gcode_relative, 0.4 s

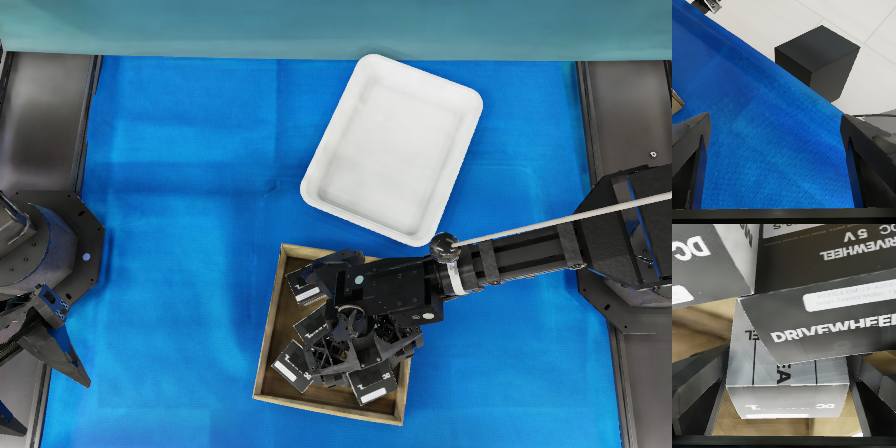R -162 -44 47, -38 -15 -91, 36 -93 0, 59. L -198 297 246, -63 -54 -56, -65 76 -1, 70. Camera -161 6 800, 28 0 -96, 2 -100 1

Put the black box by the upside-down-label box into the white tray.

T1 G91 G1 X-1.6 Y5.8 Z27.6 A0.0 B0.0 C0.0 S54.1
